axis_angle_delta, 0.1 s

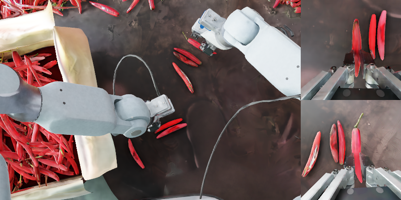R 508 -226 57, 16 21 -97, 79 -61 0, 11. L 294 -53 57, 8 -24 -97, -95 -31 0, 9. Camera 167 -20 1242, 15 -2 -99, -11 -99 0

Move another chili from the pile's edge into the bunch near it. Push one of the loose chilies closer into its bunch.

right position: 0.1 -0.2 0.1; rotation: -0.42 -0.81 -0.40 0.2; gripper: 0.6
left position: 0.0 0.0 0.0; rotation: -0.49 0.84 0.24 0.1; gripper: 0.6
